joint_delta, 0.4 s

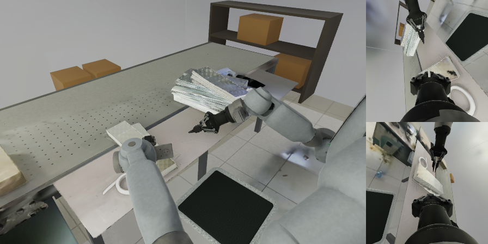R joints -47 82 0 110 -63 -16 -64, 559 48 123, 68 49 -54, 60 5 80, 0. L joints 27 -25 19 -93 12 -19 33, 606 201 118, 55 -63 -55, -49 29 -82, 9. Camera 67 611 688, 57 -60 -57, -73 -69 0

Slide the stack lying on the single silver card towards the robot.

R627543448287609537541500 L491515499562497505549491
